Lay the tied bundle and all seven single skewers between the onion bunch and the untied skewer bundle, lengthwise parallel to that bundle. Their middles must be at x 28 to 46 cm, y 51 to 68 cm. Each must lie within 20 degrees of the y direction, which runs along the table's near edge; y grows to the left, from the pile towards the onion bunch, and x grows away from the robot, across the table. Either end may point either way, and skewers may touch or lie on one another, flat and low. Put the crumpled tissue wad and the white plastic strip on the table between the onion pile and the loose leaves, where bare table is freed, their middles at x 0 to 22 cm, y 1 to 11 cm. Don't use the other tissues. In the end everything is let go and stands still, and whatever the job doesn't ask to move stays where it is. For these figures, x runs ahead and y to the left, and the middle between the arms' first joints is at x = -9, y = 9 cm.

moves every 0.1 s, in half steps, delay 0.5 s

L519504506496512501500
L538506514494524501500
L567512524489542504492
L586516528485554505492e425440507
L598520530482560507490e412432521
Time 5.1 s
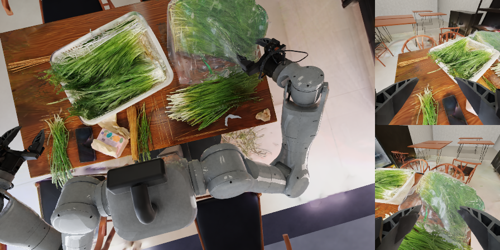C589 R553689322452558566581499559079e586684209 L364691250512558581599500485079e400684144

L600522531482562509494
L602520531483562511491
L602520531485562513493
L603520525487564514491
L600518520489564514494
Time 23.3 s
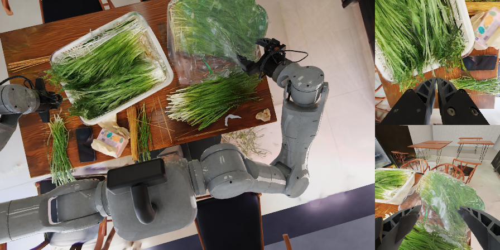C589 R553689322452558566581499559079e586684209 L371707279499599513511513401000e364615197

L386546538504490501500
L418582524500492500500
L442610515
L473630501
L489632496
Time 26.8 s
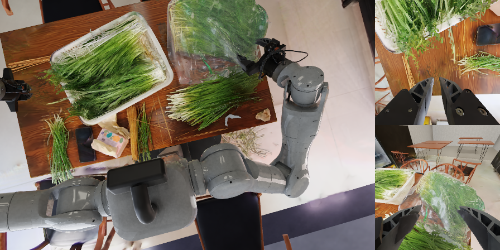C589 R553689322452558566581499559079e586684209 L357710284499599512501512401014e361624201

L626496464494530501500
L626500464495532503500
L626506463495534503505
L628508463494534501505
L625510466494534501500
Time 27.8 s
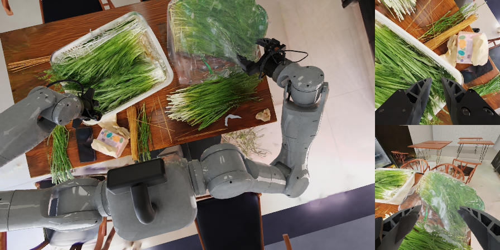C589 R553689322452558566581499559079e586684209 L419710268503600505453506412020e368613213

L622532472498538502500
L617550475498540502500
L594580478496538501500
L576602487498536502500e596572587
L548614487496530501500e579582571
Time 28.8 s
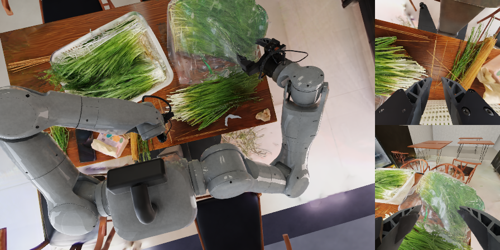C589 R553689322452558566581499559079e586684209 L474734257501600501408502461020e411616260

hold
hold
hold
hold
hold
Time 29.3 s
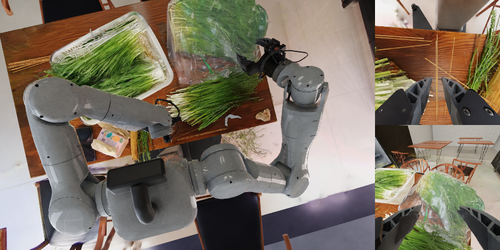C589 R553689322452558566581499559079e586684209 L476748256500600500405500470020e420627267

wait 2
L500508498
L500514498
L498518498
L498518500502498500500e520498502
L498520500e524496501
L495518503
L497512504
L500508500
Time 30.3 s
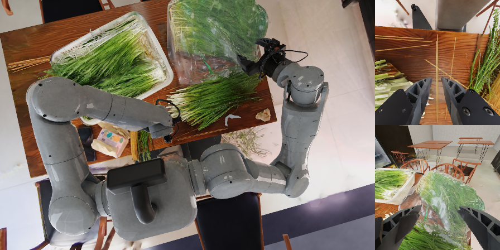C589 R553689322452558566581499559079e586684209 L477750256500600499405500470020e422628267

L500504500
L500504500e515488497
L500502502e515488497
hold
hold
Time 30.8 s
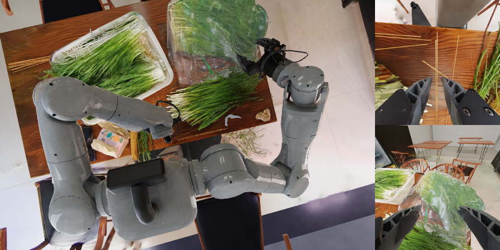C589 R553689322452558566581499559079e586684209 L477754256500600500405500469020e425629268

hold
L500482502
L498462502
L489450502500480500500
L482452500500460500500
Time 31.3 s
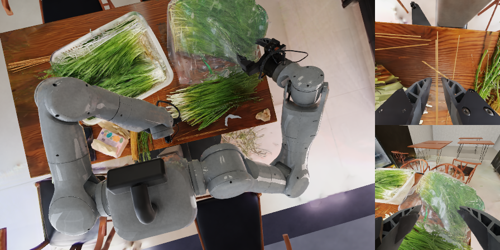C589 R553689322452558566581499559079e586684209 L477754256500600500405500469020e425627267

L478470500500448498500
L474486499500444498500
L473496494498444500500
L473496492498442500500
L475498493498442498500e449524492
L475498493498444498500e449524488
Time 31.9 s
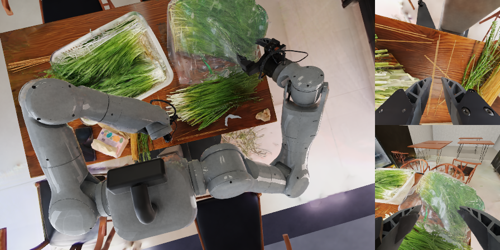C589 R553689322452558566581499559079e586684209 L472745256500600501419500442020e416625265

L470510498500452500500
L476520495498460500500
L489514492498480500500e486520497
L501504496e506494501
hold
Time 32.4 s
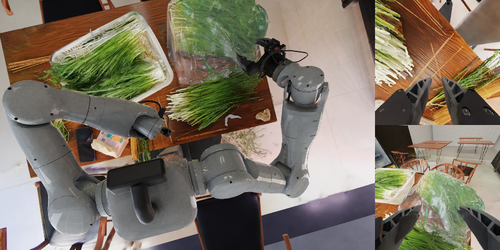C589 R553689322452558566581499559079e586684209 L464745256500600501459501409020e403632264

hold
hold
hold
hold
hold
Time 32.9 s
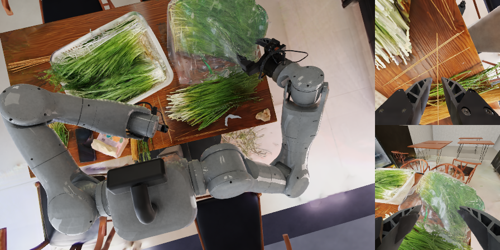C589 R553689322452558566581499559079e586684209 L462747256500600500472500404020e398637263

L498506498
L498512498500498500500
L501516496
L498516498498496500500e529480510
L498516498e536470512
L492514509
L495516503
L500518502e531488508
L500510500e529484508
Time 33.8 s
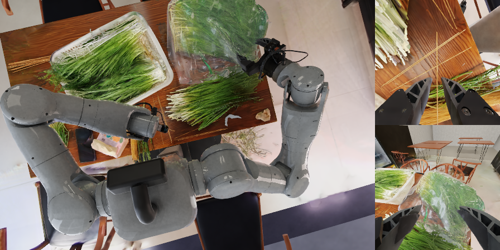C589 R553689322452558566581499559079e586684209 L463750254501600499473499404020e400636263

L494502507
L499500504
hold
hold
L500500502502500500480
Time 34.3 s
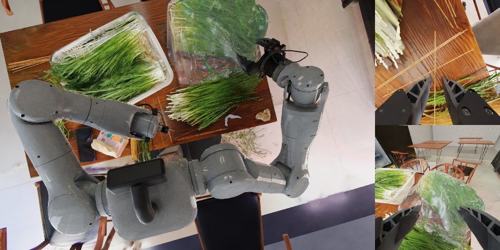C589 R553689322452558566581499559079e586684209 L462753255501600499473500404020e405633265

L500500502500500500480
L500500498500500502493
hold
hold
hold
L500486500
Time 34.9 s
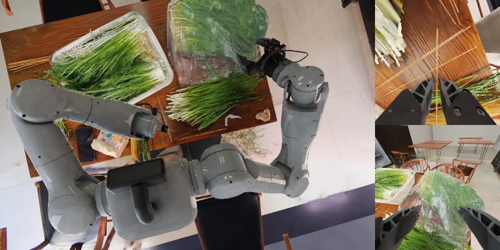C589 R553689322452558566581499559079e586684209 L462753255500600499473500404001e406632265

L500472500
L500458502498500498500e507440485
L500452502499500496500e510426480
L494454507503500496500
L496460501501500496500
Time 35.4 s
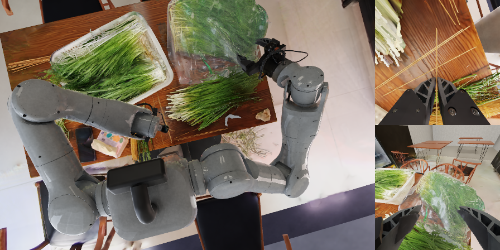C589 R553689322452558566581499559079e586684209 L462752255500600500473500404001e406630264

L498476500
L500492502e503484495
Le507490497
hold
hold
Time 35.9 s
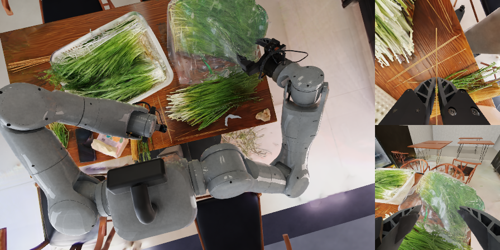C589 R553689322452558566581499559079e586684209 L462741255503600499474500403001e406620261

hold
L495476505500498500500
L494452509500496498500
L492416521501494496500
L489392526501492496500
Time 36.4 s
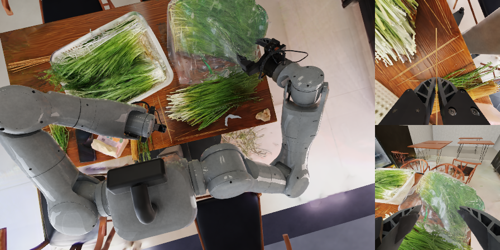C589 R553689322452558566581499559079e586684209 L462741255504600499474500404001e404615258

L485378536503490495500
L481376535503490495500
L446398536507488497500e446450393
L414422533507488497500e433472386
L387456522505486497500
L378480518506484499500
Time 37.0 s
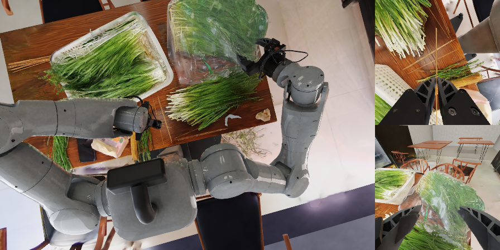C589 R553689322452558566581499559079e586684209 L459719258506600497480498402001e396604244

L374492509504484499500
L376490509504486499500
L375490511504484499500
L374490515504484499500e452558417
L374492519504484499500e457564430
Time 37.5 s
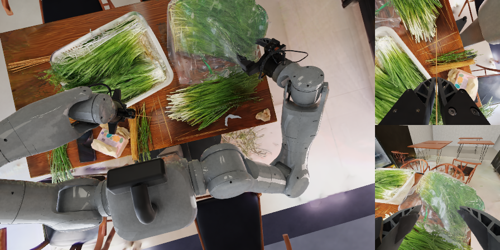C589 R553689322452558566581499559079e586684209 L436702265508600502490503401001e380599218

L377494522507486497500
L374496525506486499500
L376500530504486499500
L375504534504486499500
L374506537504486499500
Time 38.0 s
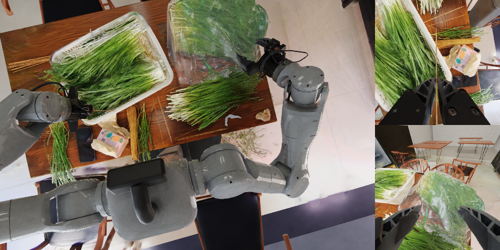C589 R553689322452558566581499559079e586684209 L403700268507600506501506400001e368608197

L376512538504488501500
L377514540504488501500e487522534
L379514545504488501500e489520545
L379516545504490501500
L379524543504490501500
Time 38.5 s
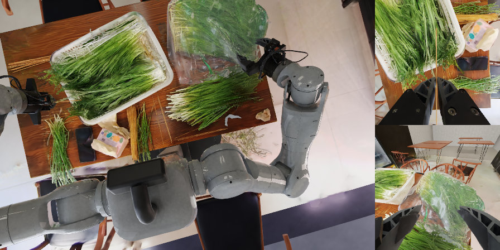C589 R553689322452558566581499559079e586684209 L371700277507599512511511401001e364616193

L379534541504488501500
L402568531502490502500
L422596523500492502500
L460618506
L484628497
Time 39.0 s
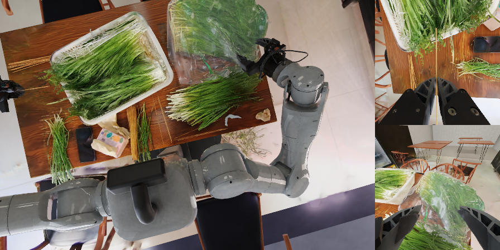C589 R553689322452558566581499559079e586684209 L340704288506598518519516403001e362621204

L499608494
L501584494e498544520
L500560498e498534512
L501546496
L498540498
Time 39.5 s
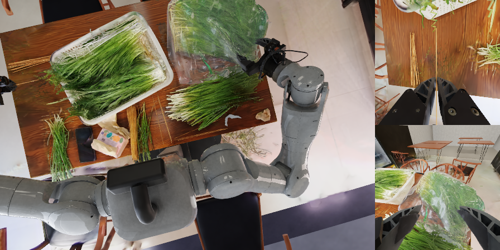C589 R553689322452558566581499559079e586684209 L324730294504598520524518405001e362631220

L500538500
L500538498
L500538498
L500538500
L500538500
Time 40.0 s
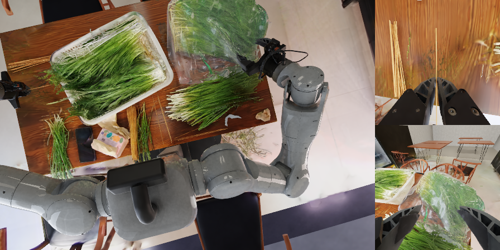C589 R553689322452558566581499559079e586684209 L324742294504598519524518405001e362639225

L500522498500500500514
L500508498500500500512e504498509
L500502500500500500507e505494507
hold
hold
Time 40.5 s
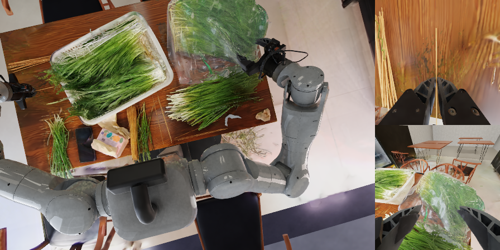C589 R553689322452558566581499559079e586684209 L324752294504598519524517405003e364643229

hold
hold
hold
hold
hold
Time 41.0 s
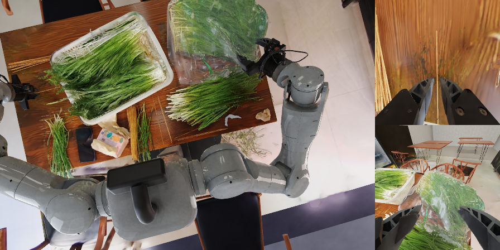C589 R553689322452558566581499559079e586684209 L324753293504598519524517405012e364642229

L500474500
L500450500
L498412502
L498388500
L505370503504502501500
L514370501
L551388492500510500500
L581406482498518502500
L612444474498522502500
L624470470498524502500e491496425
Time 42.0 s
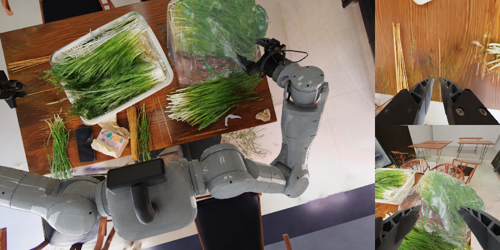C589 R553689322452558566581499559079e586684209 L325727292504598518523516404012e363631219

L634488464496528501500e490510437
L636488473498528500500
L633492468498526502506
L630494465497526504506
L630496463495528503505
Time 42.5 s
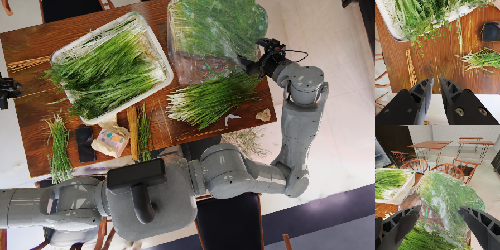C589 R553689322452558566581499559079e586684209 L344711286503599513509513401012e362621206

L628496463495530503500
L630498465497532504500e505486517
L631500468497532504500e508482532
L632504466495532503500
L630506465496534501500
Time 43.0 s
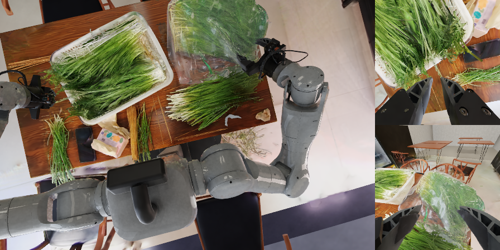C589 R553689322452558566581499559079e586684209 L381709277503600509483509402018e362620199

L630510465496536501500
L629512467495536503500
L627512467495538503500
L627512467498538502500e558484604
L629514467498538502500e570494608
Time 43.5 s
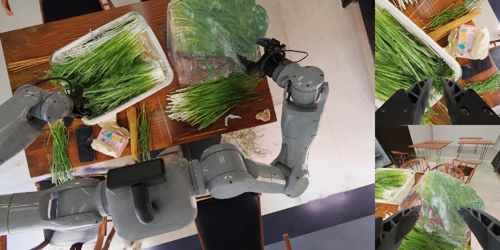C589 R553689322452558566581499559079e586684209 L414709269503600505456506410018e368612210

L632516466496540501500
L624532470498540502500
L620548473498540502500
L599578477496538501500
L580600486498536500500
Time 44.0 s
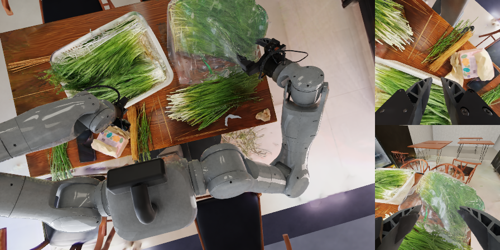C589 R553689322452558566581499559079e586684209 L444712262501600502432503427018e383606232

L551612488498530502500
L532616492498526502500e568584557
L519592496496518501500e545570538
L514568491496512499500
L507534497500506500500
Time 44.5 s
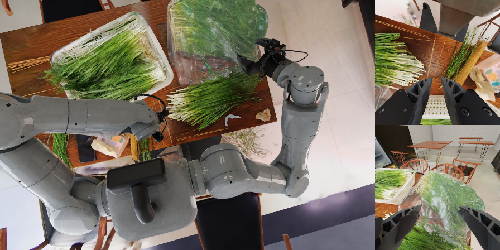C589 R553689322452558566581499559079e586684209 L473730257500600501409501458018e409613257

L501512496
hold
hold
L499502496
L499500496
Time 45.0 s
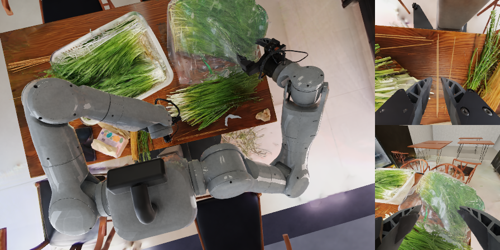C589 R553689322452558566581499559079e586684209 L477747256500600500405500470018e421625266

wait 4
L500508498
L500516498
L498520500
L498520502
L500520502e520500502
L502520502e524500501
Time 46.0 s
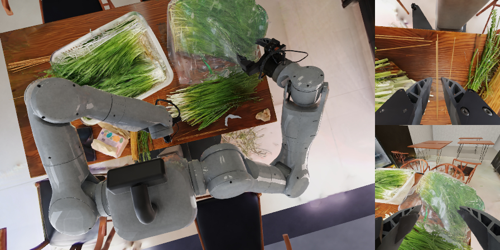C589 R553689322452558566581499559079e586684209 L477748256500600500405500470018e422626267

L497514505
L497508504
L500506500
L502506500
L502504502e513494498
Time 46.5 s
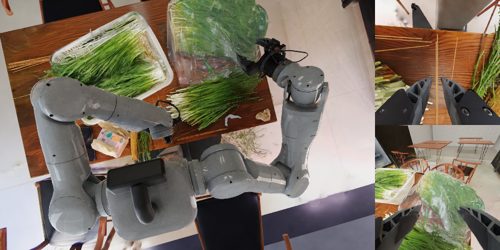C589 R553689322452558566581499559079e586684209 L477753256500600500405500470018e425628268

Le511492498
hold
hold
hold
hold
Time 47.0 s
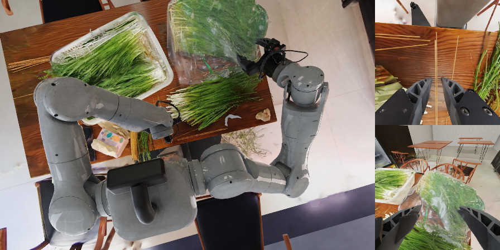C589 R553689322452558566581499559079e586684209 L476754255500600500405500469018e426628268

hold
hold
L501500504500498500482
L501500504500498500482
L500500502500500500494
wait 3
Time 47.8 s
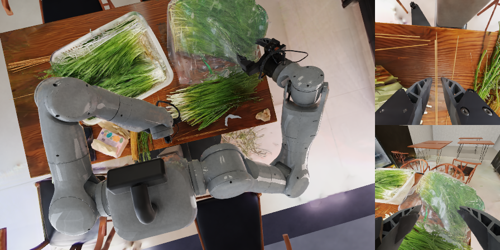C589 R553689322452558566581499559079e586684209 L477754256500600500405500469007e427628268

L500486498500498500498
L501470494500494500498
L507458485502484498498
L511456476502478498498
L512462470500480498498
L511466474500480500498
L507480487500490500498
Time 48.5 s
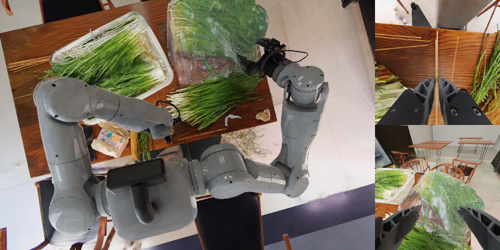C589 R553689322452558566581499559079e586684209 L476752255500600499406499467003e426627267

L505492497
hold
hold
hold
L500482498500486498498
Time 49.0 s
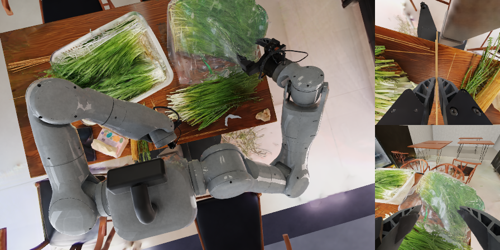C589 R553689322452558566581499559079e586684209 L478743249500600500412500452003e422624266

L501466494500472498498
L502440490500454498498
L503422486498442498498
L499408494499436496498e439484479
L492398500501434496498e458428457
L448412524506444499498
L406426538508452500498
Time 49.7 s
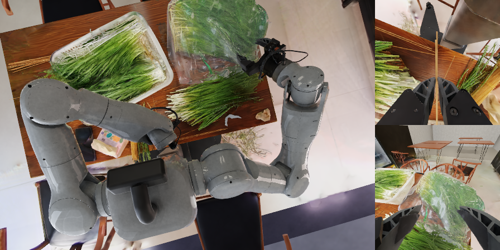C589 R553689322452558566581499559079e586684209 L477734248499600500429499430003e415621263

L382456537506466499498e390440390
L373480533506478501498e404448380
L366488534506478501498
L369488532504478501498
L371488533502478500498e442490376
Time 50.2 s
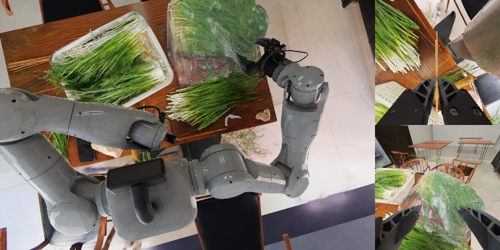C589 R553689322452558566581499559079e586684209 L467714250501600501470501405003e398613251

L371488533504478499498e455498381
L368488536506478501498
L370490535504478501498
L370492539504480499498
L369494541504482499498e472540437
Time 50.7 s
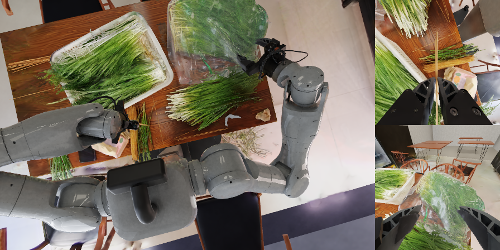C589 R553689322452558566581499559079e586684209 L435710259501600504487505401003e375606222

L369496541504482499498e477540454
L374498539504484499498
L371500541504486501498
L369502541504486501498
L369504541504486501498
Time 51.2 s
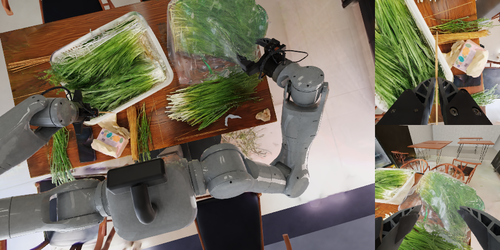C589 R553689322452558566581499559079e586684209 L401708268499600509502509400003e367610200

L369506541504488501498e486528518
L369508541504490501498e488528528
L371508541504488501498
L374522539504488501498
L377536540504490501498
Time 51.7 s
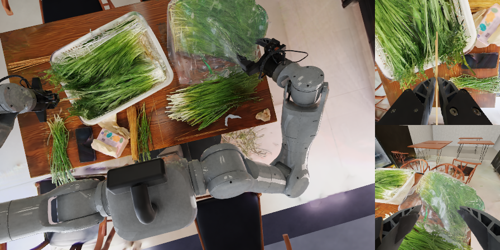C589 R553689322452558566581499559079e586684209 L368707279499599513512513402003e364616197

L403576527502492502498
L429606518500492502498
L467630503
L486636497
L500626492e498562538
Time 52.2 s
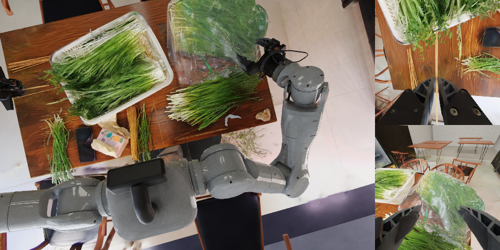C589 R553689322452558566581499559079e586684209 L336711290498598517520517404003e362622207

L502610492e503560535
L502578498
L501554496
L498524500500500500514
L500508500500500500510
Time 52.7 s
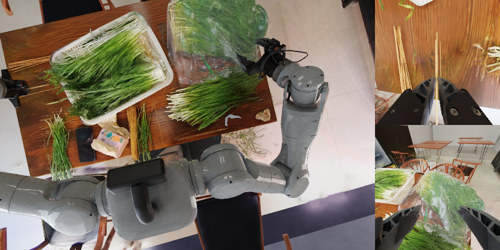C589 R553689322452558566581499559079e586684209 L327741293496598517523518404003e362633222

L499500504500500500505
hold
hold
hold
hold
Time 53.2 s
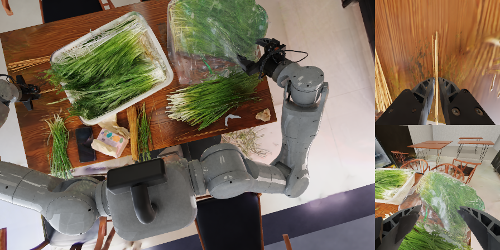C589 R553689322452558566581499559079e586684209 L327753292497598517523517404013e363641227

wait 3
L500476500
L500452500
L496412501
L496386501
L503370505504504501500
L512368500504506501500
